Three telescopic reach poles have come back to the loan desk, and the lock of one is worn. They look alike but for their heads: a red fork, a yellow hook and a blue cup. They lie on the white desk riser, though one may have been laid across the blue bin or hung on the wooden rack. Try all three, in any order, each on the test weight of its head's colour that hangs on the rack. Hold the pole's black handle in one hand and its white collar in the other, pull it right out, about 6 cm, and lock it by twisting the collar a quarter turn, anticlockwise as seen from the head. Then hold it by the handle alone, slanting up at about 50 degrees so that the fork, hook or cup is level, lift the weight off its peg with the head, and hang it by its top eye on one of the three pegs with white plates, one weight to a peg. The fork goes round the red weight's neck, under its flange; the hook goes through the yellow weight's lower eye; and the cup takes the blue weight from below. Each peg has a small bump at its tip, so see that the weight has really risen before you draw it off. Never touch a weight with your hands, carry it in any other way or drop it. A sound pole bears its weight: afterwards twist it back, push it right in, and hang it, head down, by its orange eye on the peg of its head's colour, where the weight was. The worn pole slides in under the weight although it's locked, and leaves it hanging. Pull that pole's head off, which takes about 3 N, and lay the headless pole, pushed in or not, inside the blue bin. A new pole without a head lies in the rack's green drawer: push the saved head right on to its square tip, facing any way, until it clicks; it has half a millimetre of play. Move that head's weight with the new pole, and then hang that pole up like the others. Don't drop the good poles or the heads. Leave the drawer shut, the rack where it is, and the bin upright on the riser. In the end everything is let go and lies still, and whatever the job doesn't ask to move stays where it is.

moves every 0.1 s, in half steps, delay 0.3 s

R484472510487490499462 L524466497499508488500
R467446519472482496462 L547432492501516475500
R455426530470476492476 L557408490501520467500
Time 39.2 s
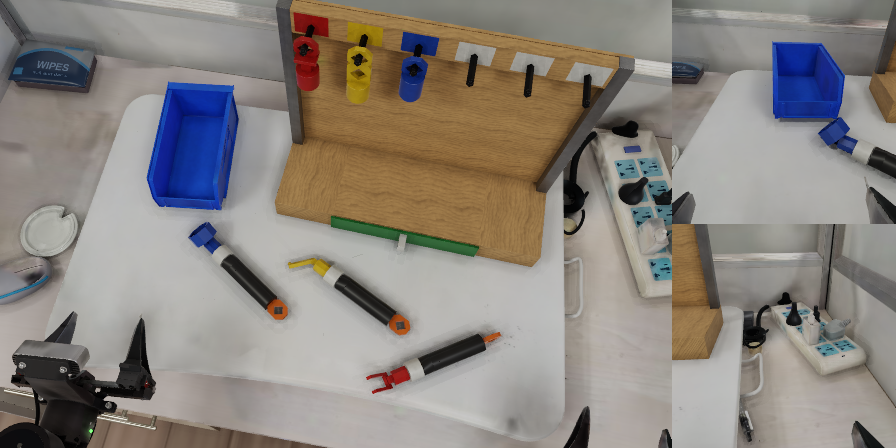C565 R576677271527508596596503473088 L422680301513514598599491488088

R454434534468474493494 L553412489496518464500
R455444540465474491500 L552416487495518464500
R452446545467474491500 L552418485493518465500
R453458547472476492500 L544424485493516469500
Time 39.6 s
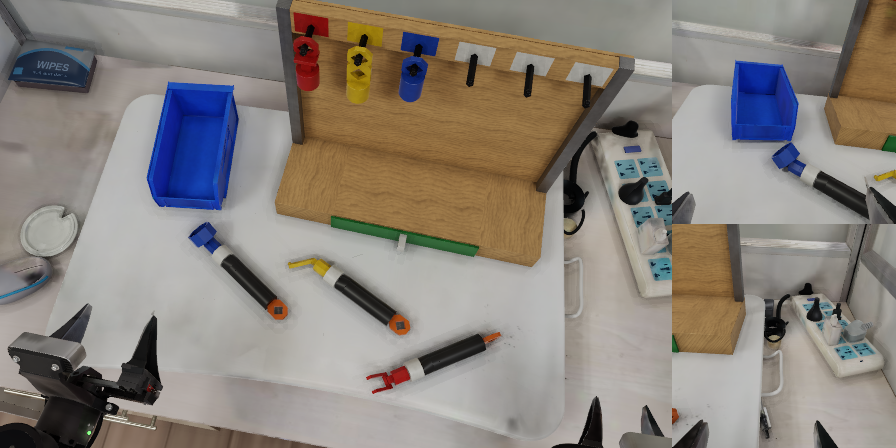C565 R571669274518521596598498482051 L429669300525512596595480478088

R456468544474478491500 L540432485492514471500
R464476534478482494500 L530450488493510477500
R461478537478480494500 L530450488491510477500
R454478544478478492500 L532442485491512475500
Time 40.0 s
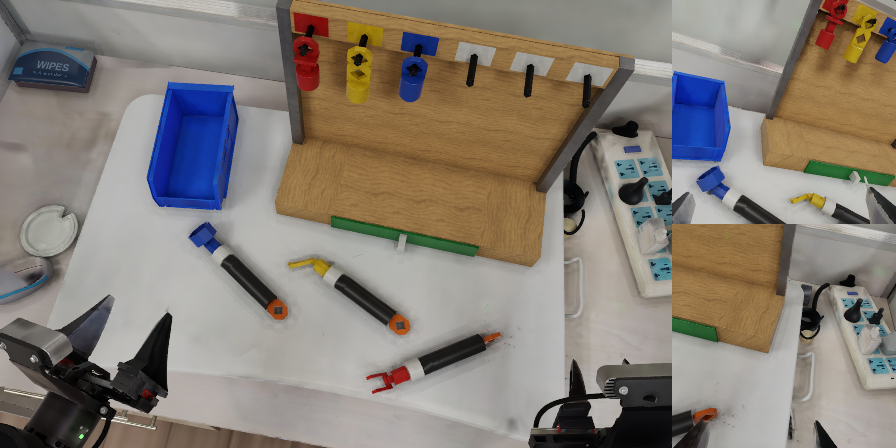C565 R562658285503543590600491501051 L441651297541507591584458465088

R459484537482480494500 L528448486493512479500
R457490538482480494500 L527450484492512479500
R450490543478480492500 L531448483489514478500
R453492539480480494500 L527450484490512480500
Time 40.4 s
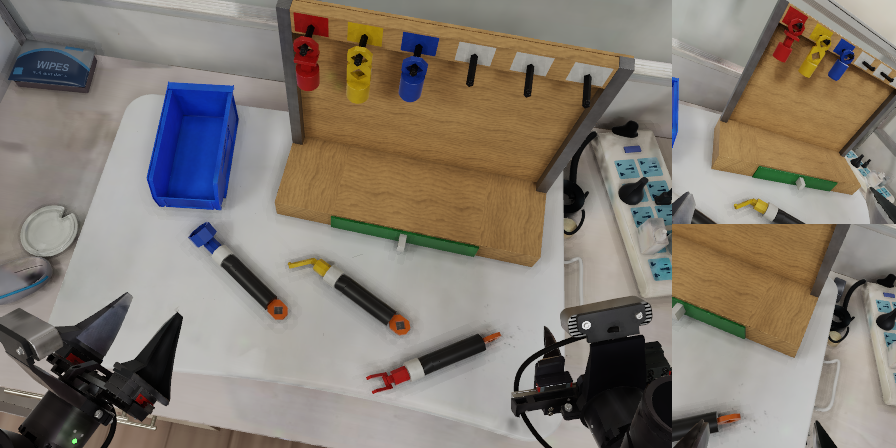C565 R554654293494556583598488515051 L448641294550505586573445461088

R452500535480480494500 L527452484490512480500
R447506538480480492500 L529450482488512480500
R446508536482480492500 L527452482490512480500
R447512532482480492500 L524454481488512480500
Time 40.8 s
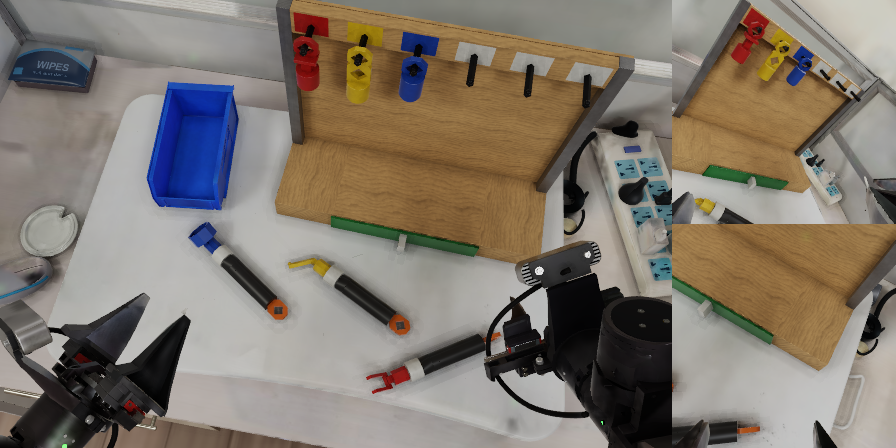C565 R546653302487567573595487528051 L454631291559503581561434457088

R443514532480480494500 L526454478486512481500
R441518531480480494500 L526452478488512480500
R442526527480480494500 L524456481486512483500
R439528523482478492500 L524456479486512483500
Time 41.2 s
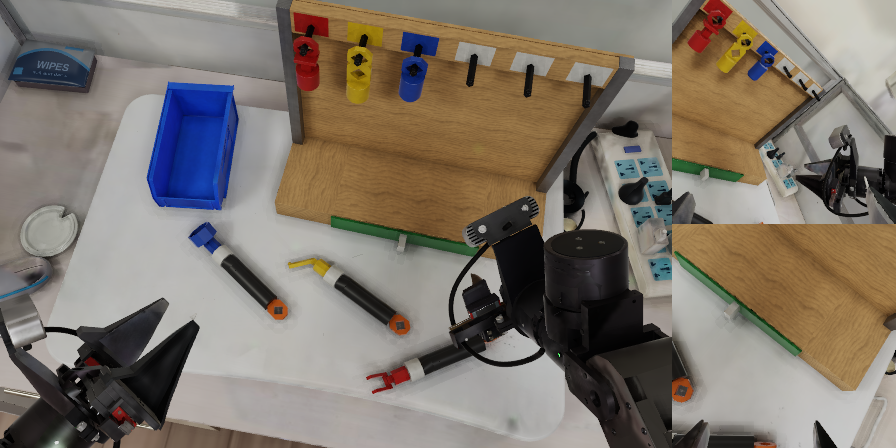C565 R535656310483576562590486542051 L460622286567500575549424457088

R439530521480478492500 L524456477486512483500
R440534517480478494500 L522456477484512483500
R441540510480480494500 L521456475484514483500
R440540509482480494500 L521458475484514483500
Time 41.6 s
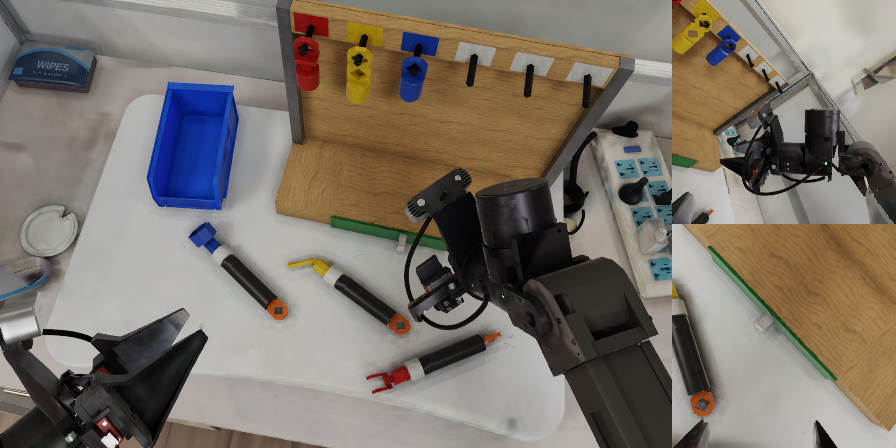C565 R524662317480584550583488554051 L466613282573498568535416459088

R440542505482480494500 L523460473484514483500
R443544500482480494500 L521460473483512485500
R448544497482482494500 L517462474485512487500
R466528495489486494500 L511476485488506490500
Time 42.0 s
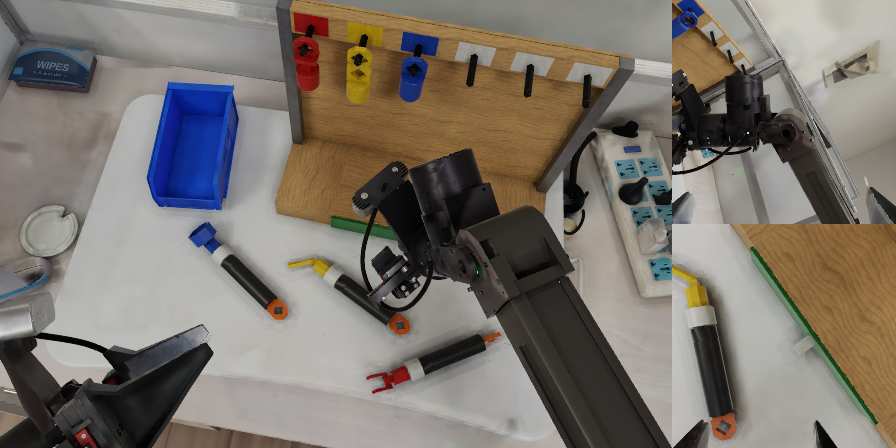C565 R514669320478590538576491564051 L470605277579496562524410464088

R474520491489488496500 L510482488490506492500
R476516493489488496500 L510482488488508492500
R476520491489488496500 L507482486490508492500
R479520488489490496500 L507486486490508492500
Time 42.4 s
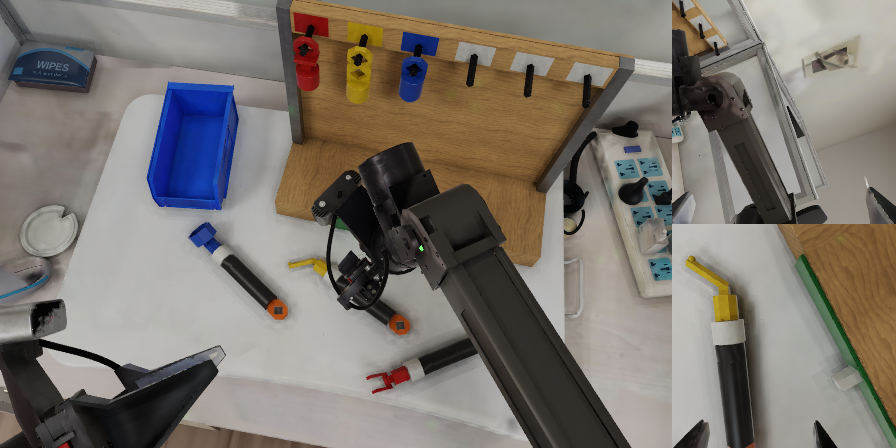C565 R504678322479594526568495573051 L474598272583494555512405471088

R483512489494492499500 L506488489492506493500
R486508491494494499500 L504488491493506495500
R488504492494494499500 L505490493495504497500
R488506492496496499500 L505492493
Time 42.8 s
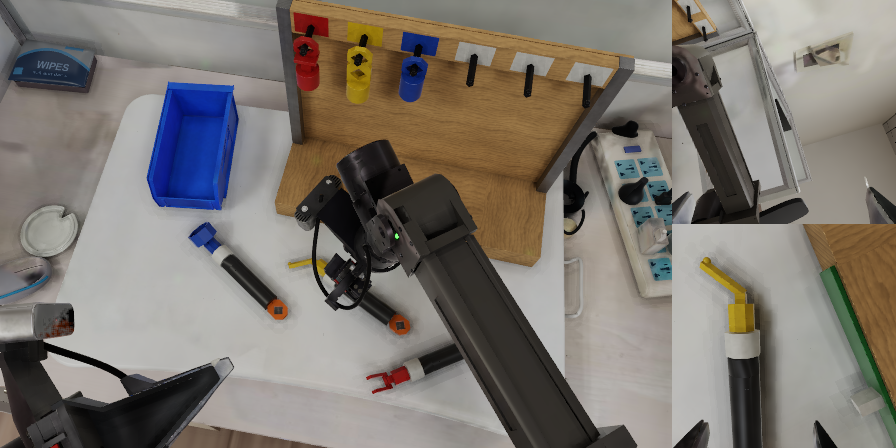C565 R500682322480596520564497577051 L475595270585493552507403475088

R490508490 L505492493
R488506492 L503492495
R491500496 L502494498
R495492497
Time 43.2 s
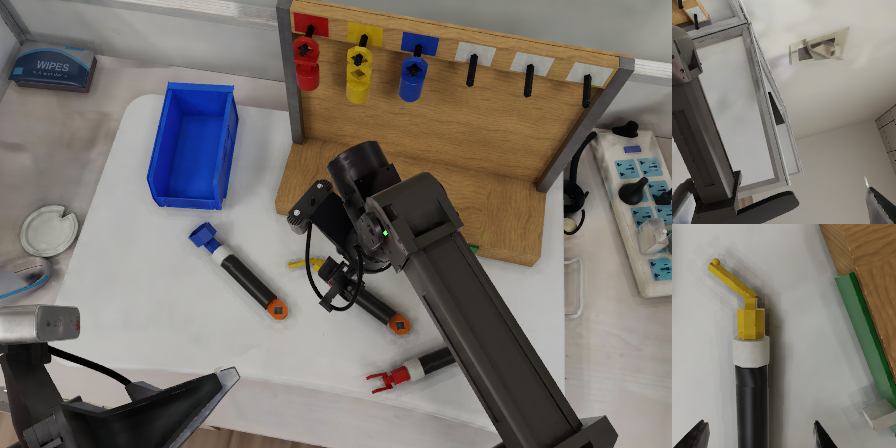C565 R498685321481597516562499578051 L476594268586493550504403478088

R499492496
R500492498
R499492496
R499490496
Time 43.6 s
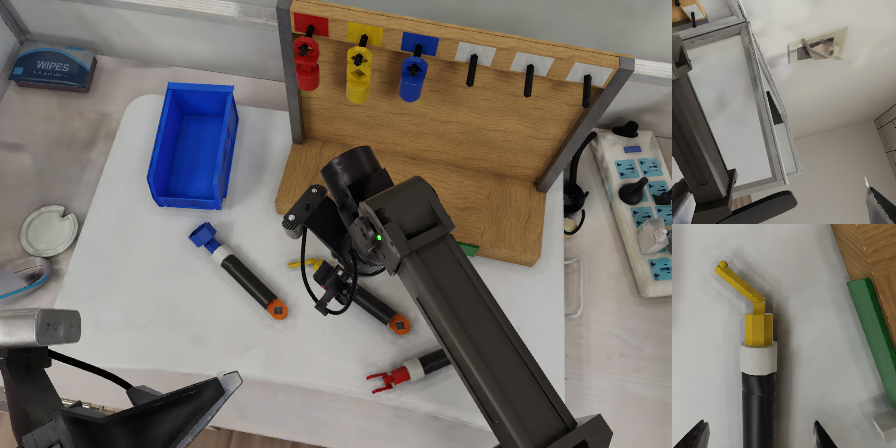C565 R496687320481597516561499579051 L477592267587492550504402478088

R499492496
R500494498
R500494498
hold
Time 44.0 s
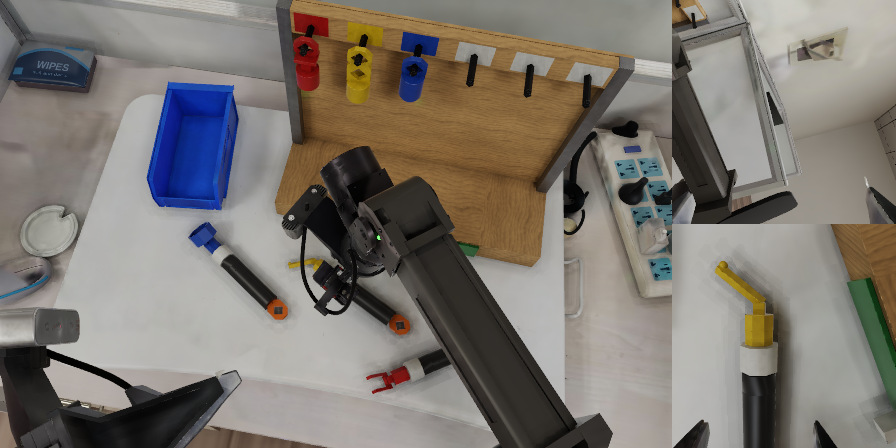C565 R496687320481597516561499579051 L477592268586492550504402478088

hold
hold
hold
hold
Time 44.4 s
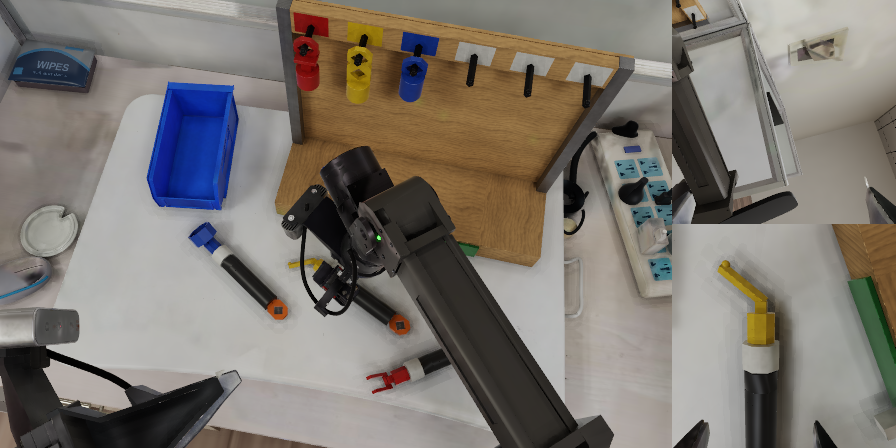C565 R496686320481597516561499579051 L477592268586493550504402478088

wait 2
R495518503
R487538507
R482550510
R482550512502498500500
R490538510
R494538509
R496536509
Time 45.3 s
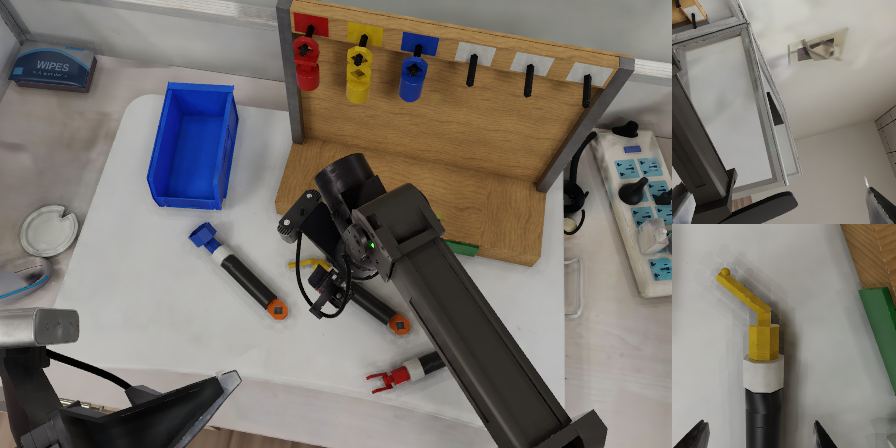C565 R494691321480597516561499579051 L477592268586493550504402478088

R493538508
R495534507
R497524505
R499524504
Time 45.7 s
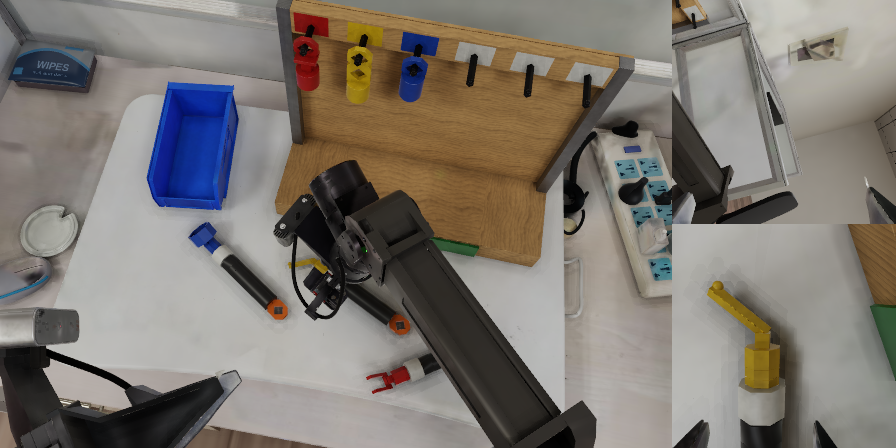C565 R493696322480597517561499579051 L477592268586493550504402478088

R499526504
R499530504
R499526504
R498522502
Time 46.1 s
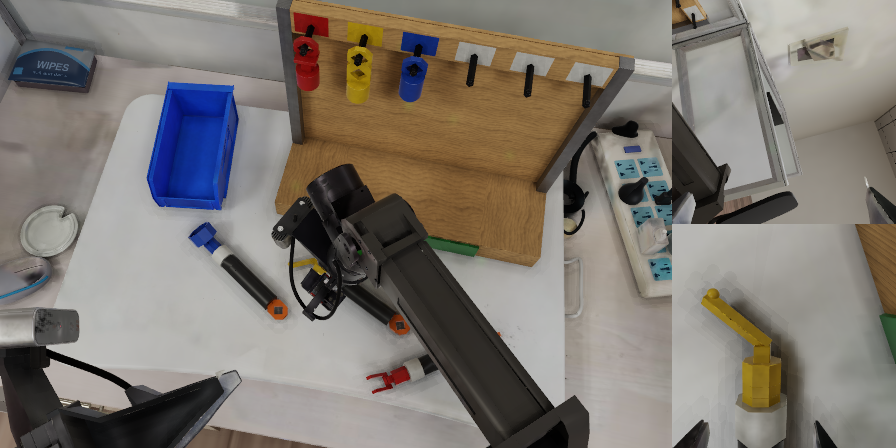C565 R492698322480596517561499580051 L477592268586493550504402478088

R498518502500500500500
R500516502500500500460
R500512502500500500460
R500506502500500500464
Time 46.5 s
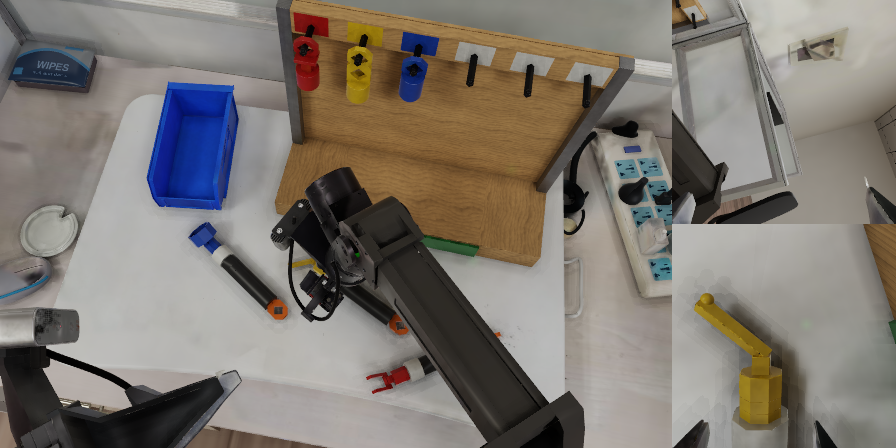C565 R491701323480596517560499580051 L477592268586493550504402478088

R500506502500500500476
R500506502500500500475
R500506502500500500475
R500504502
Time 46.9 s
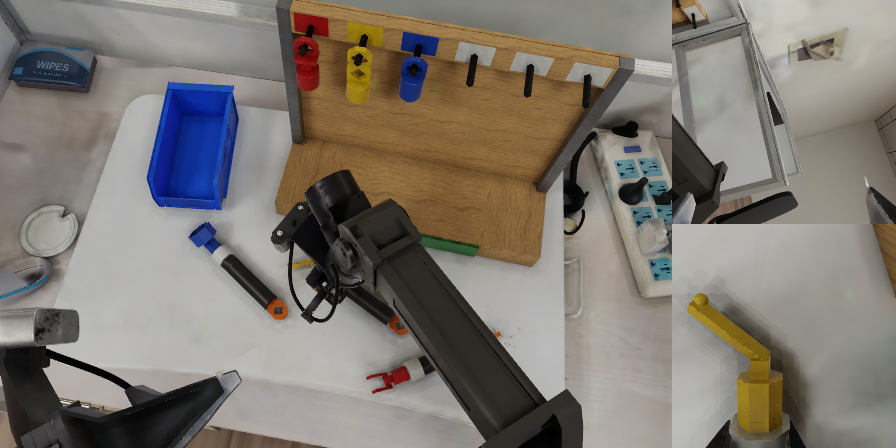C565 R491702322480597516560499580026 L477592268586493550504402478088

R500504502
R500504502
R500504502
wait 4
R500472500 L498500500500500500462
R499444496 L500500500500500500462
R501452494 L500500500500500500476
R500450482496506511490 L500500500500500500494
R498442472494512522490
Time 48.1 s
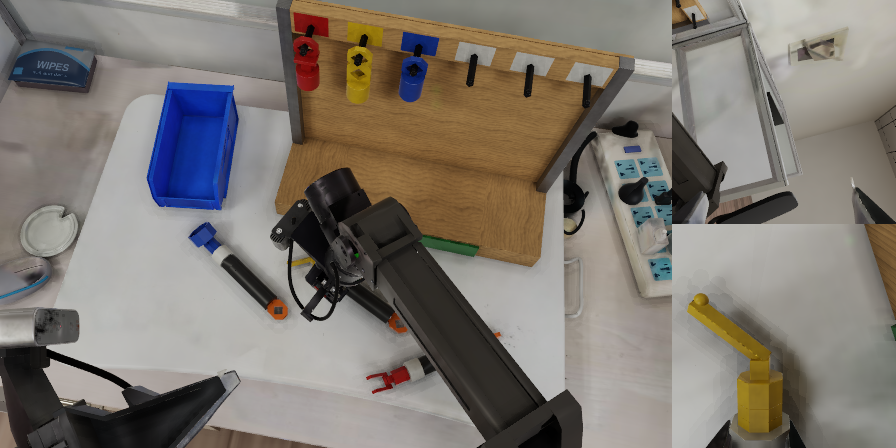C565 R491700323479596517561499580026 L477592268586493550504402478065

R495438478497512523490
R492426483500514529490
R491428475496514529490
R493434477498512527490
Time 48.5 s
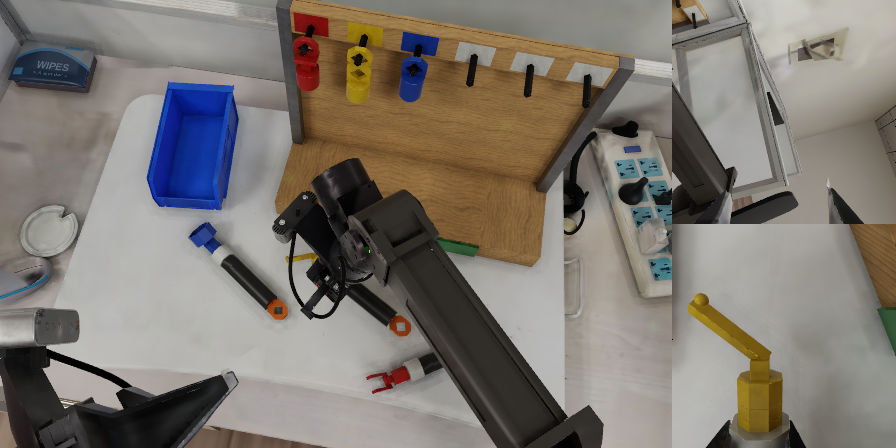C565 R491691321473595516564505577026 L477592268586493550504402478050

R492428479498512529490
R491426475494514532490
R491434477496512528490
R491430475496510528490
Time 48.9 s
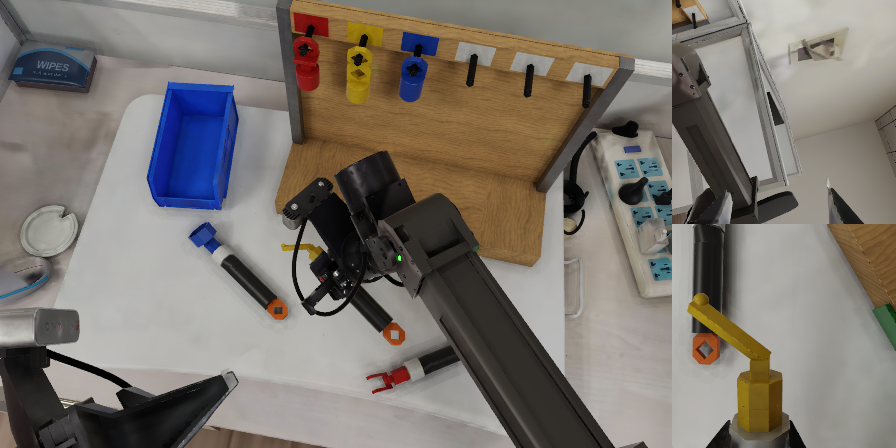C565 R490679317459589519568517571026 L477592268586493550504402478050

R490424473493510532490
R493432477494510528490
R491430477494510530490
R490426473490510531490
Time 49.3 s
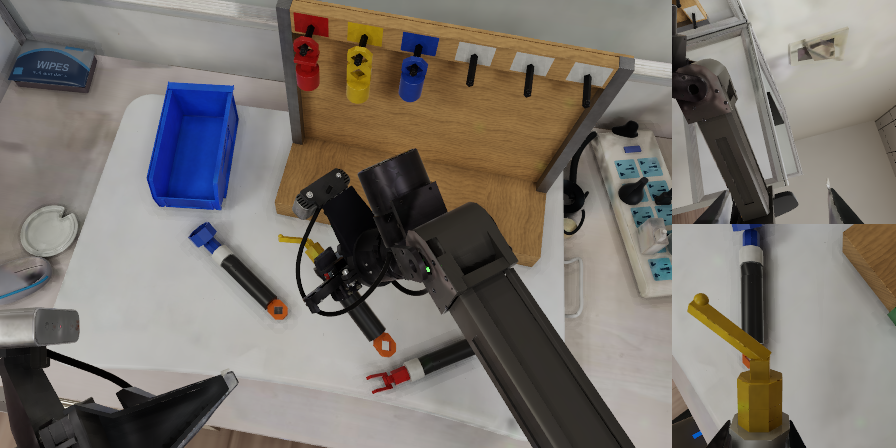C565 R489667314446581520570530565026 L477592268586493550504402478050

R491432475492508528490
R491428475492506530490
R490424473491506533490
R491432475492506528490
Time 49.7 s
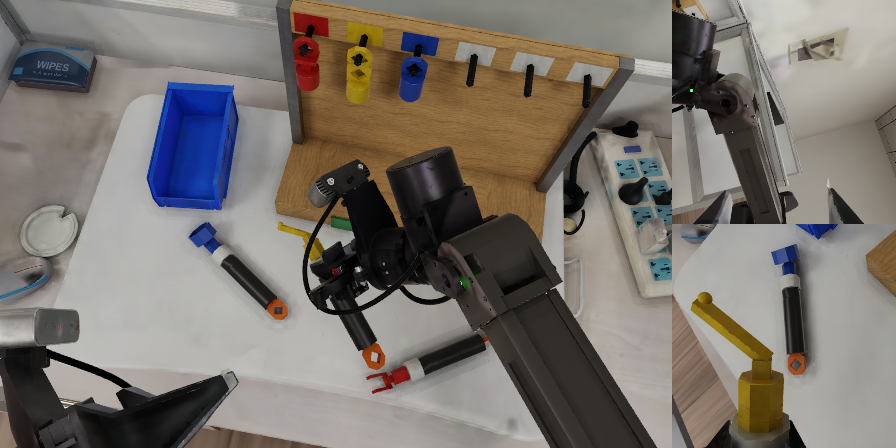C565 R488655310434572521568545558026 L477592268586493550504402478050

R493428475490506529490
R492422473489506533490
R493432475490504529490
R491426475490504531490
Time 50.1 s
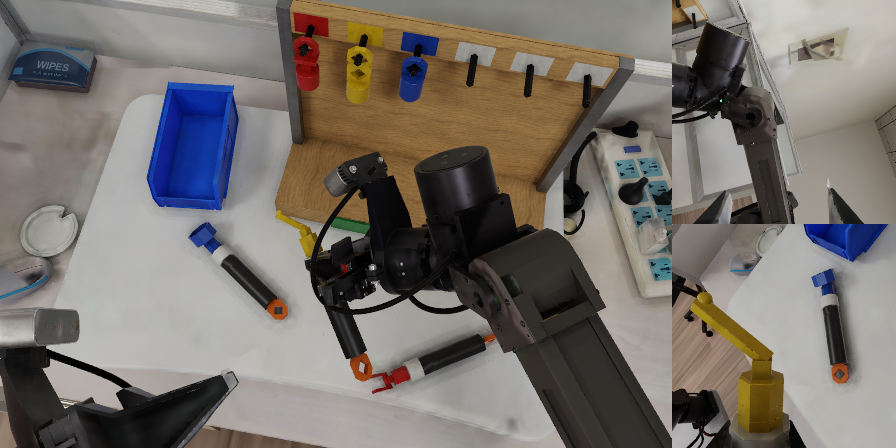C565 R487644306423560522561559553026 L477592268586493550504402478050

R492424471486504532490
R493430475488502529490
R494426473490500529490
R494424473486500532490
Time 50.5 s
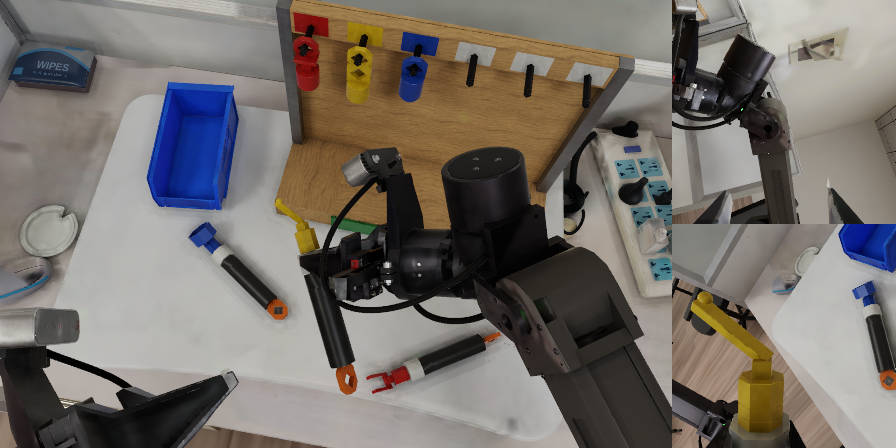C565 R486634303416549522553571547026 L477592268586493550504402478050

R495432477488500529490
R495426475490500529490
R494422473486500532490
R495430475489500527490
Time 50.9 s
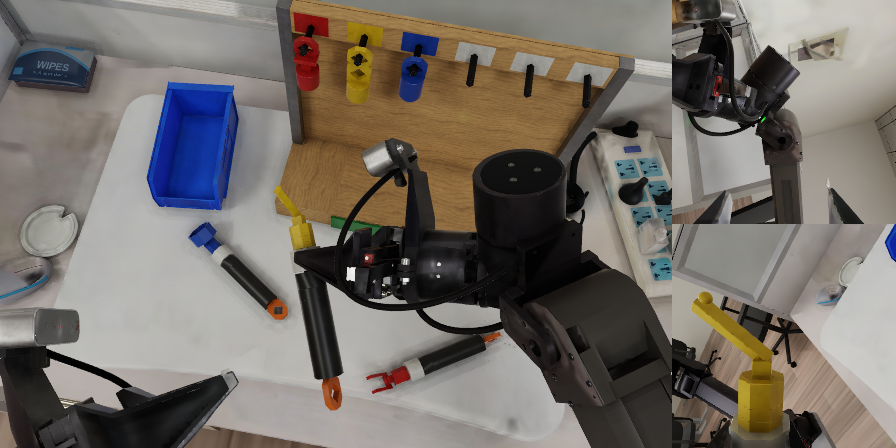C565 R485620298408533520539584538026 L477592268586493550504402478050

R494426473490498529490
R494430473488496529490
R495430475487496527490
R496452480494498518490
